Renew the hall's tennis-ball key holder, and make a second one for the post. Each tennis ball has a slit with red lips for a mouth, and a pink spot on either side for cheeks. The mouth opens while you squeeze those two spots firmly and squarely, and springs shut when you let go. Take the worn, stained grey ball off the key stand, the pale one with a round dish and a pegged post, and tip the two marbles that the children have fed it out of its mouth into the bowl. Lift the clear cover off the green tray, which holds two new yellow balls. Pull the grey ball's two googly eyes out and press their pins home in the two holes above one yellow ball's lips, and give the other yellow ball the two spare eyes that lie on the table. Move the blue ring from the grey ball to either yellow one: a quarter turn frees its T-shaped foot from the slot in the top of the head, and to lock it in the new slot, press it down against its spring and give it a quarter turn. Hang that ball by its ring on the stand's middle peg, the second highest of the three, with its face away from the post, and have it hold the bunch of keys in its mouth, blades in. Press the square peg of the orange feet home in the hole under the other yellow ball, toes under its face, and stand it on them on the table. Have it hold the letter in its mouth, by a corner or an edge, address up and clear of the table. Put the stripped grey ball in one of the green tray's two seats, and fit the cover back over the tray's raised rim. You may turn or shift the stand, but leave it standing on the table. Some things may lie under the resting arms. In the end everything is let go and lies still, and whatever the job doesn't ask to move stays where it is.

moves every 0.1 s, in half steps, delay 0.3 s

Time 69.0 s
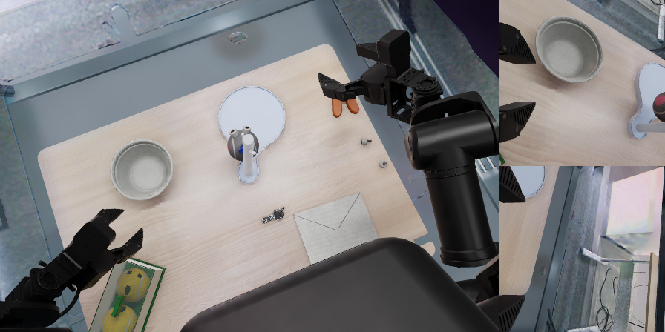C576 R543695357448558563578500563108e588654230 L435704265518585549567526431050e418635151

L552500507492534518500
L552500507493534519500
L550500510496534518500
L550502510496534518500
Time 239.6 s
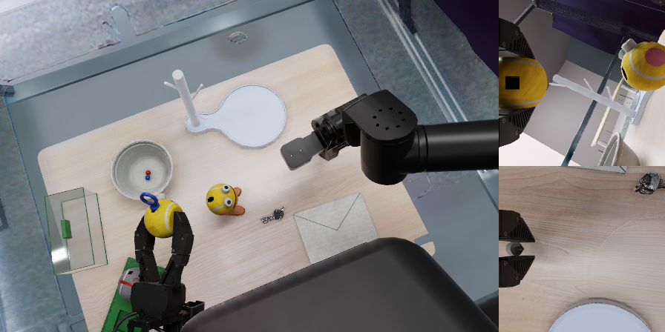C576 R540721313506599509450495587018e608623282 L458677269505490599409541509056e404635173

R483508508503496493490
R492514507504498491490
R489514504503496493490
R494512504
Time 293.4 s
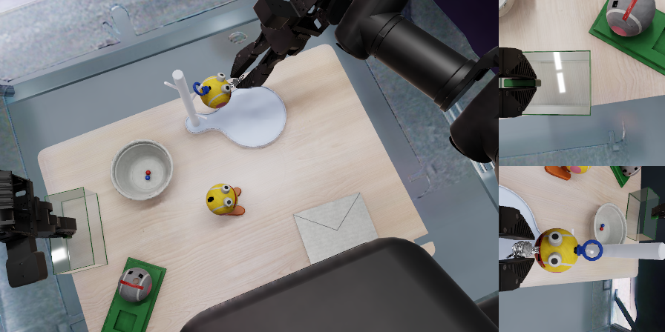C576 R490695343440574470455500590024e582626294 L399708262500600500403500475011e389611203

R495514496
R495514496
R494514495
R495510496
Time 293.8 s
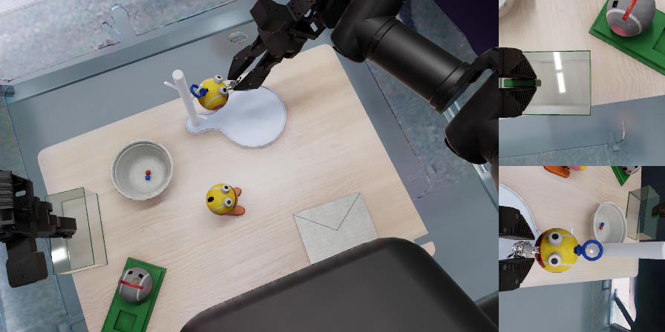C576 R489696342439574470455500590024e580627294 L399708262500600500403500475011e389611203

R499504497
hold
hold
R501506498 L500476500
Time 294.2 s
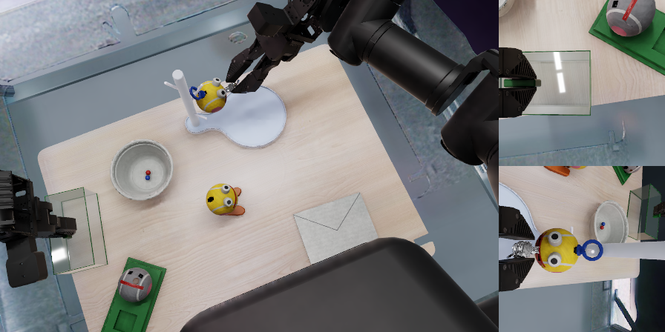C576 R488698342439574470456500590024e579627293 L399708262500600500403500475011e389610203

R501510498 L500450500
R501512498 L497430505
R501514498 L496426505
R500510500 L496452505
R500506500 L502460496502502501490
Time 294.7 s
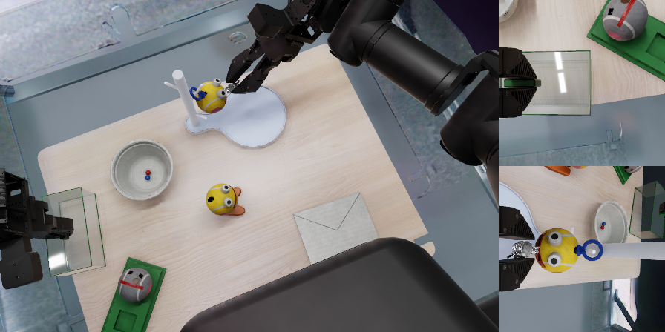C576 R488699342439574470455500590024e579628293 L399702261500600499403500475011e388609202

L510450487500504500490
R500500500500500500529 L524458472502512501490
R500500500500500500529 L538476456502518501490
R500500500500500500525 L529490465500512500490
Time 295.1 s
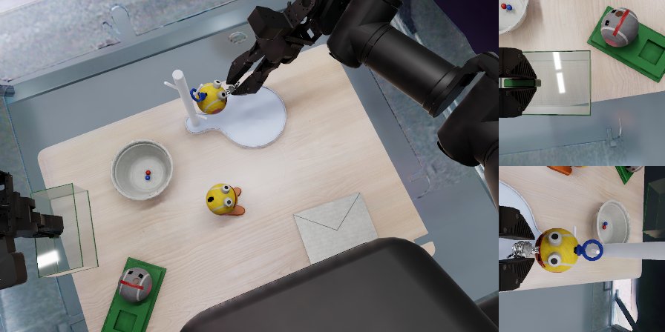C576 R488700342439574470456500590024e578628293 L400691260500600499403500476011e386605200

R500500500500500500511 L531494466500512500490
L539494454499516502490
L548492443500520500490
L533494462500514500490
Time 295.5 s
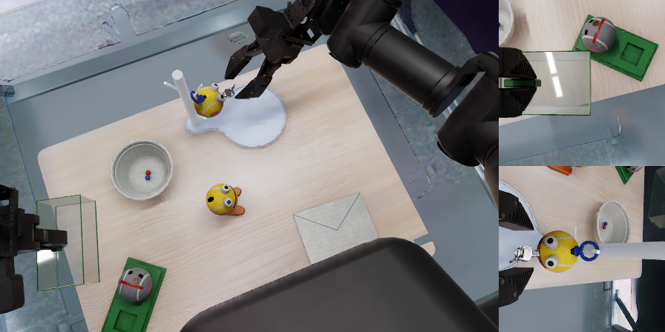C576 R488700342439574470456500590050e578628293 L405687254499600500401499486011e385602194

L532494464500514500490
L541494455500518500490
L548494443498522499490
L531496462498514499490
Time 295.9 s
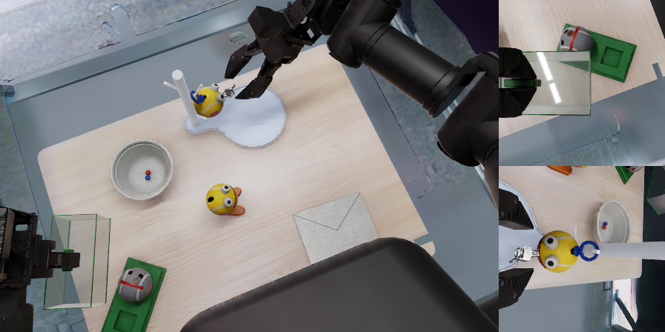C576 R488700342439574470456500590052e578628293 L413685245499600500400499497011e385600188

R505494503 L531494462500514500490
R511486505 L540492452500520500490
R515486507 L546492449501522498490
R525476514 L539496454501518498490
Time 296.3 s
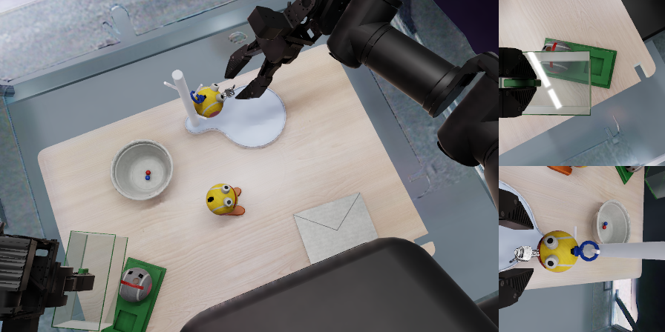C576 R488700342439574470455500590052e579628293 L420684236499600499400499509011e385599184

R532466517 L539498454499518497490
R536460521 L529518467499514497490
R533460520 L516536479500508500490
R524472515 L508550488
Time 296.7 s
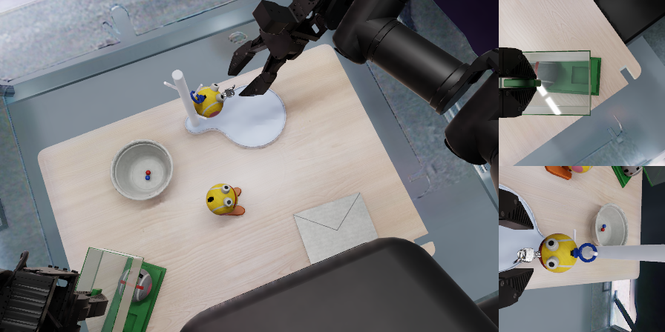C576 R491696343439573469455500589052e581627294 L428683227499600500403499523011e385597181

R516482512 L510552493
R511490505 L504540495
R507494503 L504532497497498496490
R504498502 L500530500495498496490e505522504
